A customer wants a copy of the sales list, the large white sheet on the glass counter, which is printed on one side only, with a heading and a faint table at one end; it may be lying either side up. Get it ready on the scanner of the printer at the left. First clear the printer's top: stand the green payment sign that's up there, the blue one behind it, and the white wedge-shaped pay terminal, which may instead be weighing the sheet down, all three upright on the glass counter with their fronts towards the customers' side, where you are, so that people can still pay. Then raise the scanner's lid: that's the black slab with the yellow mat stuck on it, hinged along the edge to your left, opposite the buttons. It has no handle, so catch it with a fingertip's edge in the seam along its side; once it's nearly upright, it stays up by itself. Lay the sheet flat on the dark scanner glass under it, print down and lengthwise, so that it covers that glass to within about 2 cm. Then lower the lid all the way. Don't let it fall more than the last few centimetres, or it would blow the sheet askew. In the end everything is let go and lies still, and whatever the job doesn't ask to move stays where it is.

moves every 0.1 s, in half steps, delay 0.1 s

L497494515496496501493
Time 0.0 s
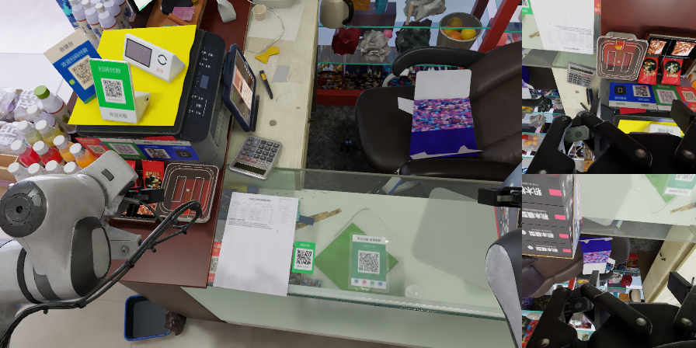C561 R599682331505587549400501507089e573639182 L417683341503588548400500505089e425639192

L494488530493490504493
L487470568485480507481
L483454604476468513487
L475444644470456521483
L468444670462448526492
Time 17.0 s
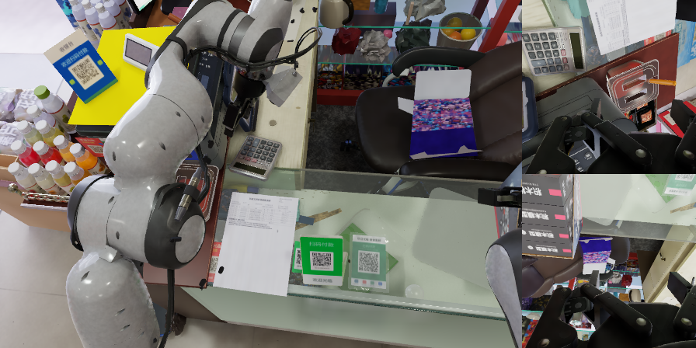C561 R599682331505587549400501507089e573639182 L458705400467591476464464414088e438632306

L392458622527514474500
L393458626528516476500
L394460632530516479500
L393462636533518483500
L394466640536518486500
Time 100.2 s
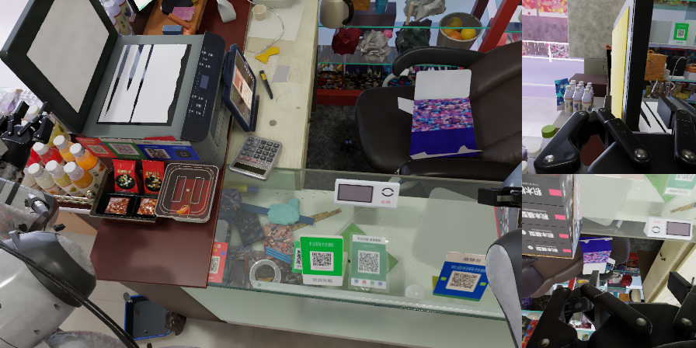C561 R599682331505587549400501507089e573639182 L347675403517499599598495483062e412614269

L499498496
L499498496
hold
hold
hold
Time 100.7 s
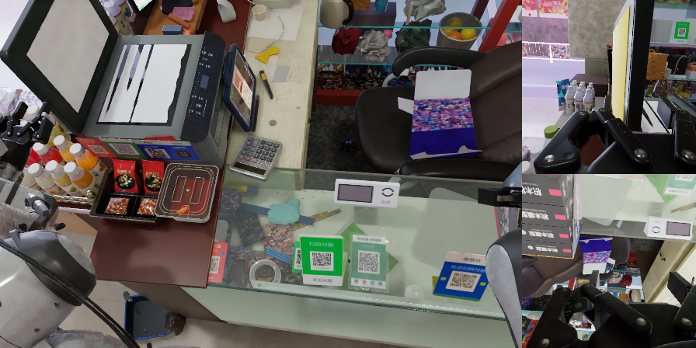C561 R599682331505587549400501507089e573639182 L346675402516500599599496484062e412615269

hold
hold
hold
hold
L504498497
L504498497
L504500497
L504502499
L504502497
L504502497
L502502498
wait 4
L503500514
L504500528
L503500546
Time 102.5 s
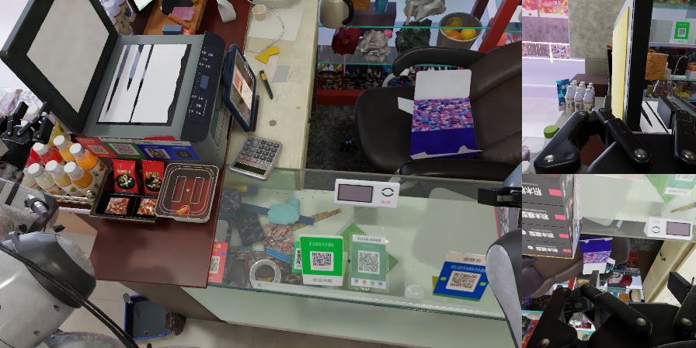C561 R599682331505587549400501507089e573639182 L347675402516499599599496484062e412614269

L500502561
L500504559498498502490
L499508555497500505490
L510508539499500516475
L517506525499500527483
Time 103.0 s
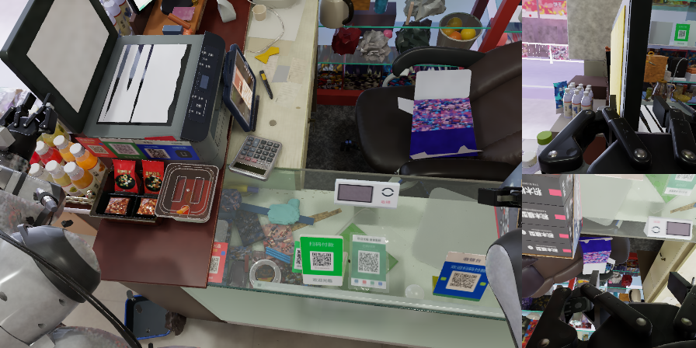C561 R599682331505587549400501507089e573639182 L350674408516499599599496484051e413615272

L528506517501498535485
L537502511504498538495
L558504506505500544500
L578506502506502548500
L591514498505502554500
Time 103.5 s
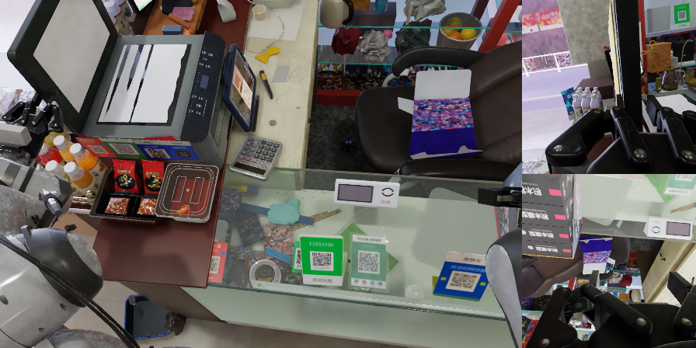C561 R599682331505587549400501507089e573639182 L354675410514501599597519486035e414614270

L597520496505502556500
L596528492506502558500
L592534491506502560500
L583540489506502560500
L576544491506500560500
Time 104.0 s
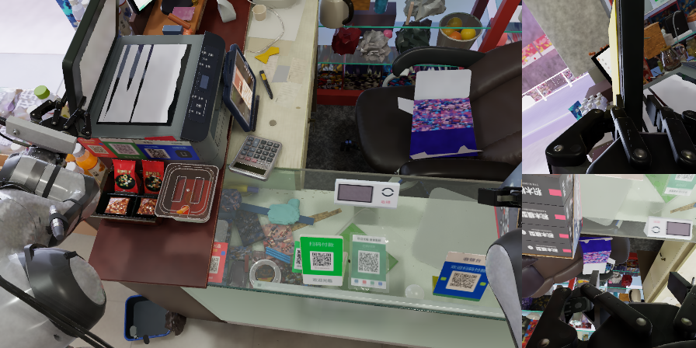C561 R599682331505587549400501507089e573639182 L370680409515503599584553486035e416613265

L567548490508500560500
L562552491508500560500
L552550493508500558500
L542546495509498555500
L533542499510498551500
